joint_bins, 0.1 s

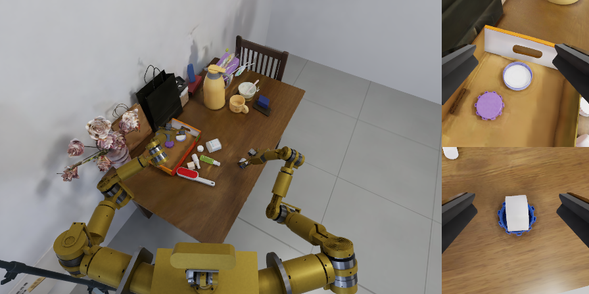R joints -50 99 124 -87 1 99 -61, 631 -163 66, 38 43 -82, 75 -66 0, 82. L joints 18 74 -26 -66 -25 71 -54, 777 248 158, 76 -9 -64, -12 -99 0, 78. Camera -124 -40 1334, 55 1 -83, 3 -100 1

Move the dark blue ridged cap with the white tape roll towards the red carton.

126 125 125 129 131 127 130 231 128 128 128 128 128 128 128 224
